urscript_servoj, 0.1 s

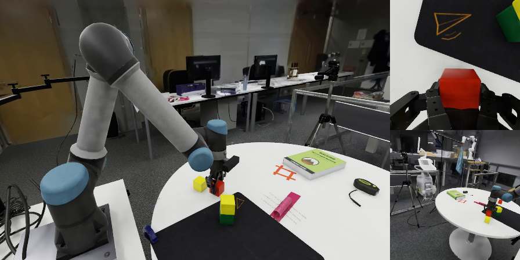R joints -197 -67 121 -144 -90 50, 513 -22 47, 0 0 -100, -92 -39 0, 46. Camera 127 -581 590, 43 83 -37, 88 -47 -3
servoj([-3.4462, -1.1668, 2.1155, -2.5192, -1.5737, 0.8664])
rq_move(116)

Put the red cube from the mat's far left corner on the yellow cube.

servoj([-3.4490, -1.2112, 2.1054, -2.4621, -1.5738, 0.8552])
rq_move(235)
